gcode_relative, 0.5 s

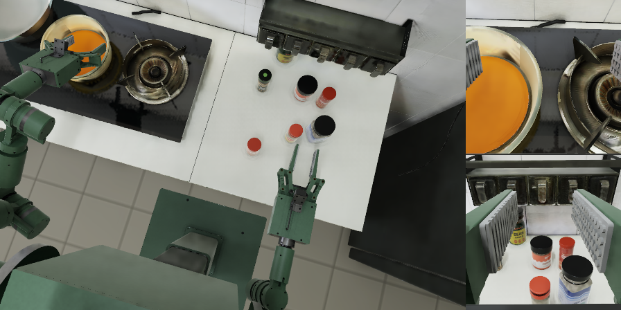R 463 -235 322, 99 0 -16, 0 -100 0, 41. L 619 416 258, 76 -1 -65, 1 -100 3, 85. Base. Camera 284 -97 1135, 15 4 -99, 27 -96 0

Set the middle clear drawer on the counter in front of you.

T1 G91 G1 X0.0 Y0.0 Z0.0 A0.0 B0.0 C0.0 S40.3
M100 (base) 8.5 2.4 0.0
